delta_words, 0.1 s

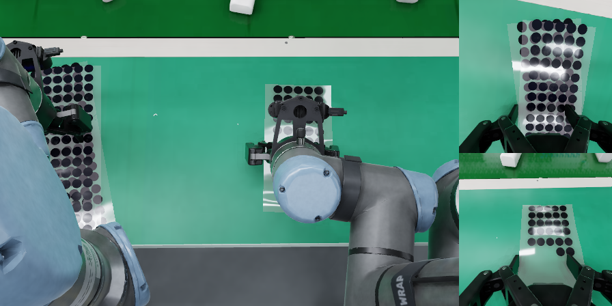R 119 854 318, 6 86 50, 100 -4 -5, 87. L -287 856 326, 5 100 0, 99 -4 15, 88. Camera 860, 2 94 34, 100 -2 0

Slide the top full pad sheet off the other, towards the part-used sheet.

R right 7 away 1 tipaway 0 close 1 L left 1 up 2 near 1 cw 3
